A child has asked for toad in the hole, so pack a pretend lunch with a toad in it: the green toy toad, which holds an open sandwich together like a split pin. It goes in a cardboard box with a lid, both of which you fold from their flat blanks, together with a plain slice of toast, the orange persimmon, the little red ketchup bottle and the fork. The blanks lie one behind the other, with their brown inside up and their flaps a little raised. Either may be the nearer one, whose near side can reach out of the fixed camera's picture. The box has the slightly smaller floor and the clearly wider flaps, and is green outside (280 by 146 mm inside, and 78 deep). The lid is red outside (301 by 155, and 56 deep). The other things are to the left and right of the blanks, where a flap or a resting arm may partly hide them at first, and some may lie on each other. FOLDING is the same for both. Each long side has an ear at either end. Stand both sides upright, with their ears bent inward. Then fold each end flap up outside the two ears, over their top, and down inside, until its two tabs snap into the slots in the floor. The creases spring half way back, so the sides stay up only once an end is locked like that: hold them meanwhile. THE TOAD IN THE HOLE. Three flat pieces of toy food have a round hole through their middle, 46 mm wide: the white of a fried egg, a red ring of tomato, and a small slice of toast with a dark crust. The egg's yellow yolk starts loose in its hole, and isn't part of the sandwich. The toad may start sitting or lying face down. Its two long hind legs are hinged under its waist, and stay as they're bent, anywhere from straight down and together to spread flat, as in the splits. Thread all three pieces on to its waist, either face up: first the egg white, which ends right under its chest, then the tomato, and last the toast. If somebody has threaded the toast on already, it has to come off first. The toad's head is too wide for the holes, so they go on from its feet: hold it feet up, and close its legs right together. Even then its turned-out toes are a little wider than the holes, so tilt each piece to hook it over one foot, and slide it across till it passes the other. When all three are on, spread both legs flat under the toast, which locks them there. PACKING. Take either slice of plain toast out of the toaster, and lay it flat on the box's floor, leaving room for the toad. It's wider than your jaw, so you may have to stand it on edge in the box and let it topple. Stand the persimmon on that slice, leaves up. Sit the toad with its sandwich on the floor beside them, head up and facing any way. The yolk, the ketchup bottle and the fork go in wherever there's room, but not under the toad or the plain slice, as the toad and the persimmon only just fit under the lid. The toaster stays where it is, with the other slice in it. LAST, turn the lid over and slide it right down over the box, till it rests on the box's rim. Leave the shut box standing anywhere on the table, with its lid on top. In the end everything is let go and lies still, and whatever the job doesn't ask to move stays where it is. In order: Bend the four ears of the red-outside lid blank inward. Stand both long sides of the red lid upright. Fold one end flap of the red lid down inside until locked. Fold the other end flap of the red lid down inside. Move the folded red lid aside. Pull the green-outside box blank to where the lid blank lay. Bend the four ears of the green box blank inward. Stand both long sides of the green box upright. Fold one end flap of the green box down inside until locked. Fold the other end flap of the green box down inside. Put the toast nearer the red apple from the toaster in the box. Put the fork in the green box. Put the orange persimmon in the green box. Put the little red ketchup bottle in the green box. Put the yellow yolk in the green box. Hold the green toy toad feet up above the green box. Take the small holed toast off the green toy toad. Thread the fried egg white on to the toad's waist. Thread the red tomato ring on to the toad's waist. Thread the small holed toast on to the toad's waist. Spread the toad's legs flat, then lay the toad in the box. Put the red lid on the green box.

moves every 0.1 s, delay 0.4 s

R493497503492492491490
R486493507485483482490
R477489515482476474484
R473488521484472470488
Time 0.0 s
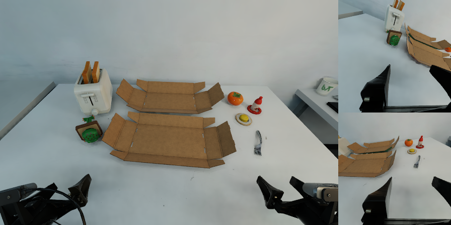C543 R578603291492541591599513503100 L436604287502545589595471512100

R465492527488471467484
R459495531491471467489
R449500533495471467485
R441504533498470467489
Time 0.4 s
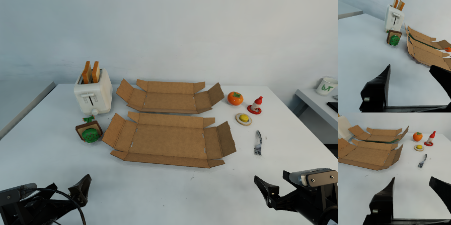C543 R572601294484560578597494524081 L436604287502545589595471512100

R431512527501469469485
R426517522503469471490
R422523513505469474487
R422527506506470476491
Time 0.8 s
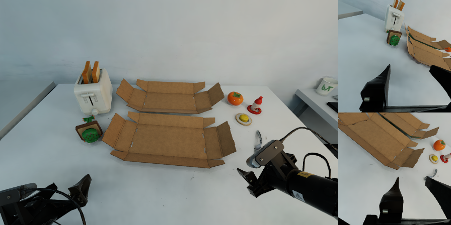C543 R555601303483573566574465557061 L436604287502545589595471512100

R423530497507471479489
R424533491508471481493
R451523493506481487500
R476510498504491493500
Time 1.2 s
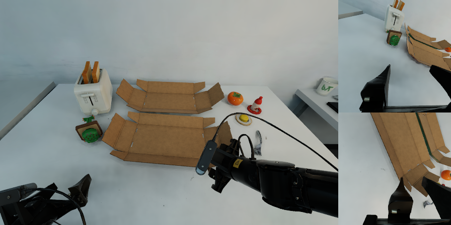C543 R529610307482577561535447577044 L436604287502545589595471512100

R494501502503499498500
R500499504503501499500
R501499504
R501500503
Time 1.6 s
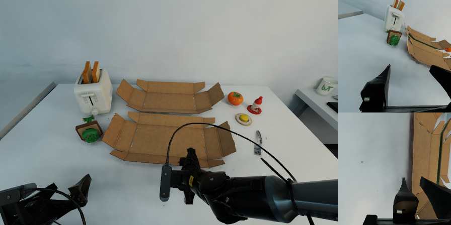C543 R510619303478577560506440580038 L436604287502545589595471512100

R501500503
R502501503
R501500503
R501500503
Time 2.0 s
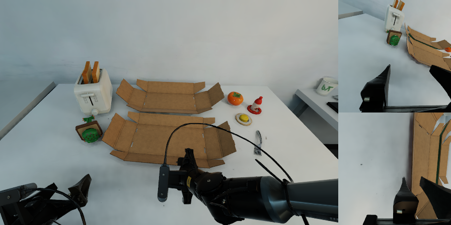C543 R510618304478576561506439579038 L436604287502545589595471512100

R502501503
R502500502
R502500502
R502508509
R503516515
R503521518
R503523519
R503519515
R503515511
R502509506500500499492
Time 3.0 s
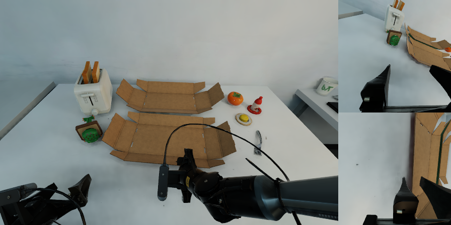C543 R510621307479576562506438578038 L436604287502545589595471512100

R502505503500500499492
R503505502499500499485
R502504502499500499485
R502503502500500499485
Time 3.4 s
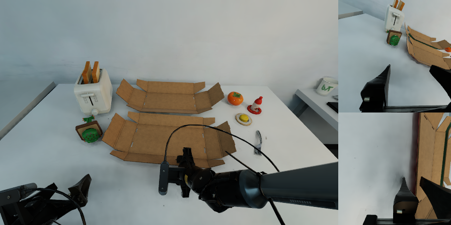C543 R510626310478575562506438578034 L436604287502545589595471512100

R502503501500500499488
R502503501500500499491
R502504501500500499492
R502506499498501500493
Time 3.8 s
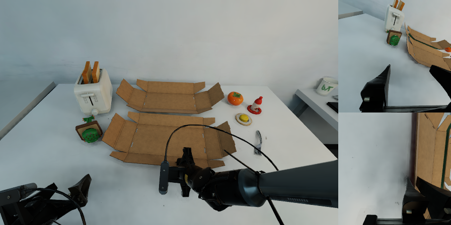C543 R510626310478576562506438578014 L436604287502545589595471512100

R503509498497502499494
R503510497497502499494
R503511497497501499495
R503512496496501499494
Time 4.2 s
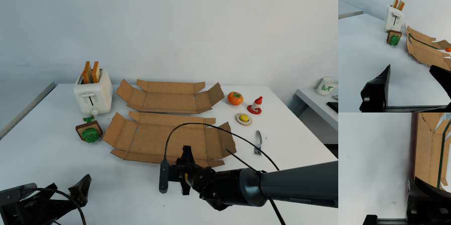C543 R510624312478574564504435576008 L436604287502545589595471512100

R506508494496501499495
R509503493496500499495
R511500491496499499495
R513500489496499499500
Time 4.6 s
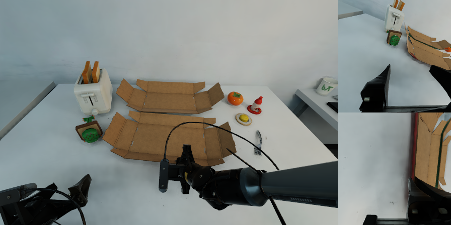C543 R510623312478573564505435576007 L436604287502545589595471512100

R513501490491498499500
R512501491486497499500
R511501492482497499498
R510500492481496499499
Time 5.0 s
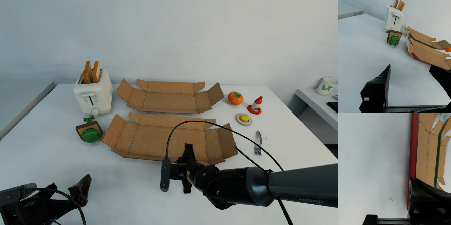C543 R512621311477575562505437577003 L436604287502545589595471512100

R510502488487496499499
R511504483493495498499
R512505482497496498499
R513505481499496498499
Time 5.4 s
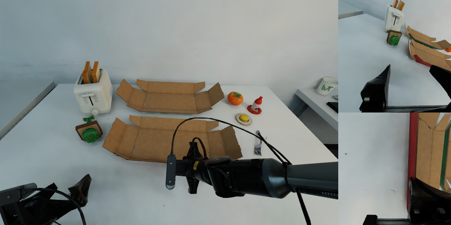C543 R515620309476583550505450586003 L436604287502545589595471512100

R510505486499497498540
R506505491499498498540
R503503496500499498538
R500500498500499499518
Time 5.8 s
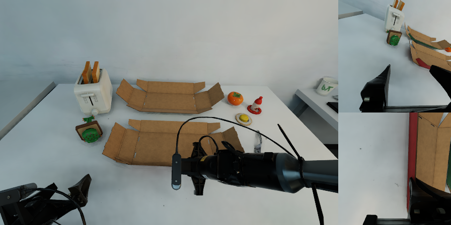C543 R518620304474586544502455589007 L436604287502545589595471512100

R500500498500499500505
hold
hold
hold
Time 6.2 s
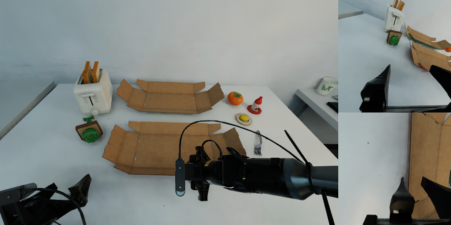C543 R519621302475587543500456590049 L436604287502545589595471512100

R506483491
R511465483
R520458478
R527461477
R521476485
R512490492
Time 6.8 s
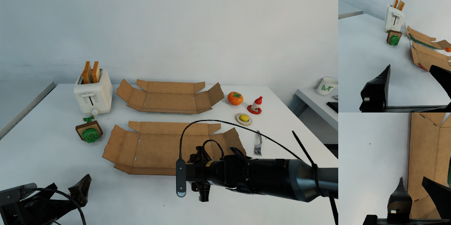C543 R520616300472586544500455589050 L436604287502545589595471512100

R505499496
R502501498
R502501499
R502501499
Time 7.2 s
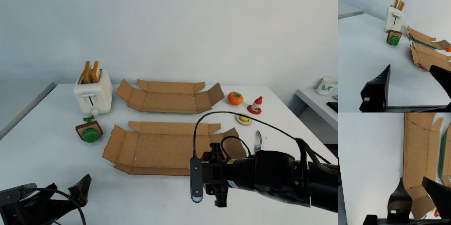C543 R526605295473586543500455589050 L436604287502545589595471512100

R502501499
R502501499
R502501499
R502501499
R502501499
R502501499
R501501499
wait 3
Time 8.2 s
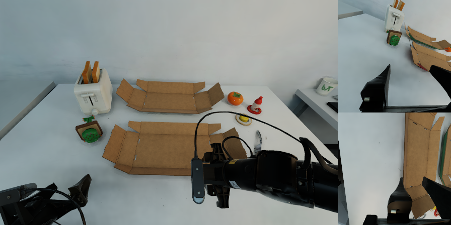C543 R527606295474586543500455590050 L436604287502545589595471512100

hold
R509505512492512500500 L505480509491503502489
R518510525485524500500 L509460517483506503489
R523513534479532502500 L514450534479509504485
R523514536477534504500 L517453545478511503490
R522513536476534508500 L519470555478511502487
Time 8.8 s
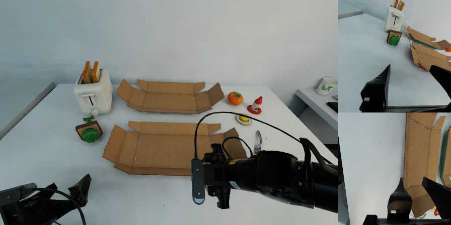C543 R527606295475587542502457590050 L436604287502548588595471513095

R522512537476534511500 L520481560479512502491
R522509540478533515500 L520495563480511501488
R522507542479533518500 L521503564481511500492
R524503547482532522500 L522514562482511500489
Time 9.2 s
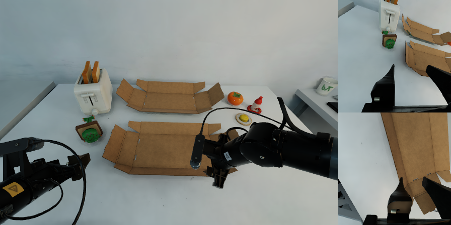C543 R536611309485596524543484589050 L440587303509570571597479509074

R526501550484531524500 L522521560483511499492
R533496555488530527500 L522530557485511499490
R538493558491530528500 L522535555485511498493
R547489560496529529496 L522542550486511498491
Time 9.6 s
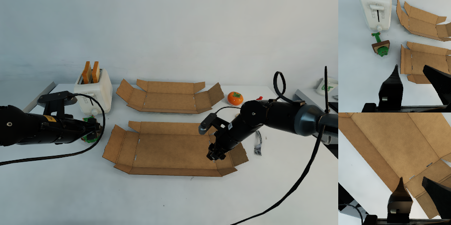C543 R543612324472595510574514566050 L446589325515584552598481503059

R553487560499528529500 L522546546486510497494
R537490540501518520500 L516532528491507498500
R519494520501509511500 L511516513495504498500
R504497506501502504500 L507503503
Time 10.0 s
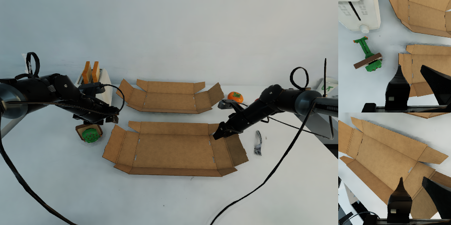C543 R557610343449584516583544535048 L451601343520591535598480495047

R500499502 L506498501
R500500501 L505499500
L505500500
L505500500
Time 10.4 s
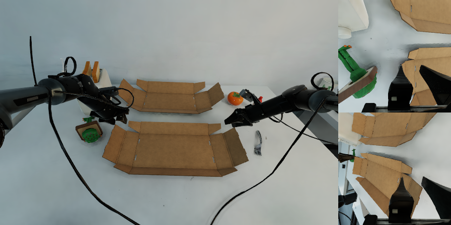C543 R564609351441577524581554525047 L453608348523593529597478493046

L505499500
L505499500
L505500500
L505500500
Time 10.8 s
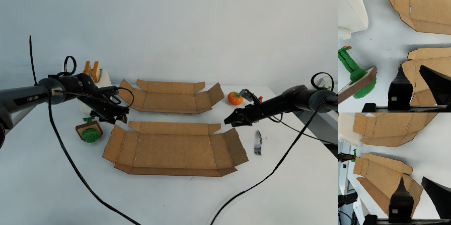C543 R564608351441577524580554525047 L453607348523593529597478493046

L505499500
L505499500
L505500500
L505499500
R501502502501501500500 L504503503502505492500
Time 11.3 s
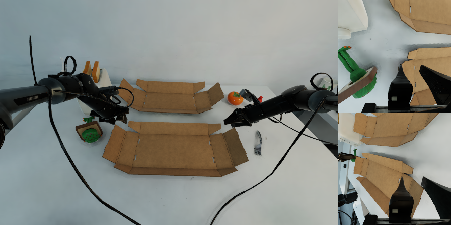C543 R564609351440577523580554526047 L453607348524593529597478492046

R502504502503501500500 L503506506503510485500
R503506503505501500500 L501509508505513480500
R504509503506502499500 L499511508505513478500
R505509503506503499500 L500511506505513477500
R505509503506503499500 L502511505504514477500
R498513506504503499500 L511514505503510483500
R490518509503502499500 L519517507502506490500
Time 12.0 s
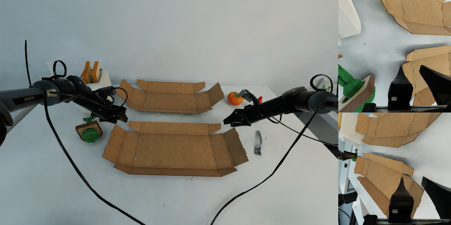C543 R564610351439575526579554528047 L452609351542586531591463481046

R485522510 L523519508501502495500
R481525509 L524524507
R484520507 L519519507
R489515505 L515513505
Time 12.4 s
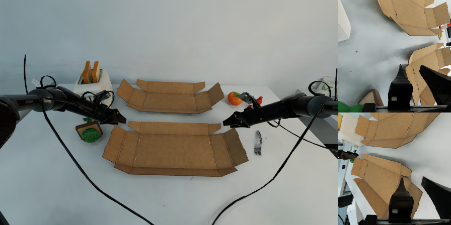C543 R563614353440573531580553529047 L454614354560574529580447470046

R491506501500501498494 L512504501500501499494
R492499498500501498494 L511497498500501499494
R490496496500501498485 L513493496500500499485
R489493495500501499485 L514491495500500499485
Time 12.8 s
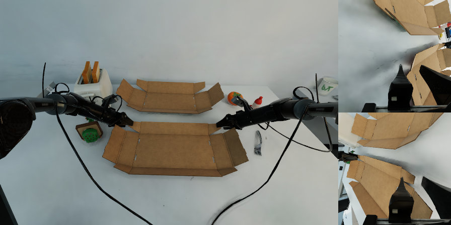C543 R558619355440573531580553529045 L459620355561574528579447470044

R489492495500501499485 L514491495500500499485
R490494495500501499485 L514491496500500499485
R492496496500501499486 L511494497500500499486
R494498497500501499489 L509496497500500499489
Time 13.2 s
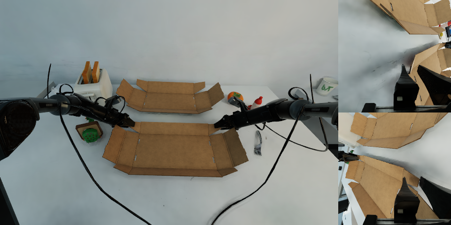C543 R556618355440574531580553529029 L461619355561574528579447470027

R496499498500501499491 L506497497500501499492
R497498498500501499494 L505497498500500499495
L503497499
L503498499
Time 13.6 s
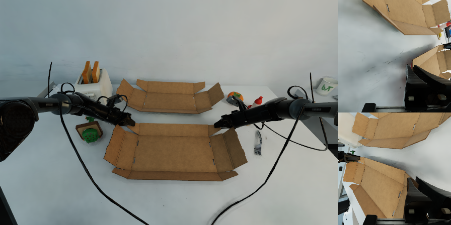C543 R554617354440574531580553529007 L464618354561574528579447470004

R501501499 L502498499
R501501499 L503497499
R499500498500506490497 L505496499500495508497
R496499498499511481497 L508495498500490517497
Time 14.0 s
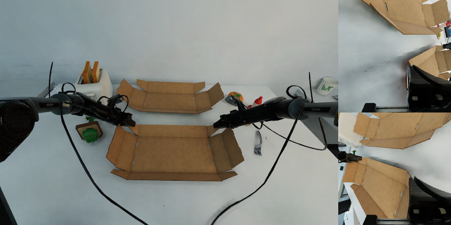C543 R553616354440573531580553530004 L464618354561574528579446470003

R494497498499515475498 L511494498501486523497
R493499498500517473498 L511496497501484525498
R494503498500518473498 L512499497501484526498
R494507499500518473498 L513501497501484526498
R494508499500519473498 L513502497502484526498
